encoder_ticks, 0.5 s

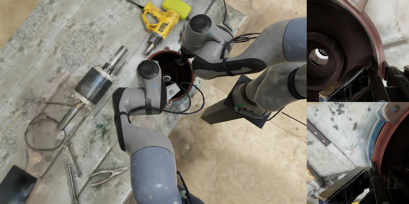R joints -2 -18 11 -162 6 144 17, 356 -274 120, 0 1 -100, 22 97 1, 14. L joints -7 15 -37 -124 14 135 -39, 406 -49 121, -1 1 -100, 23 97 1, 14. Camera 279 108 1130, 9 -13 -99, -82 -57 0
2028,1840,2178,206,2118,3689,2244,14,1970,2223,1628,637,2205,3588,1600,14

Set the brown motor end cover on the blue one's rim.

2027,1846,2181,194,2113,3707,2253,0,1970,2238,1628,634,2215,3608,1594,0
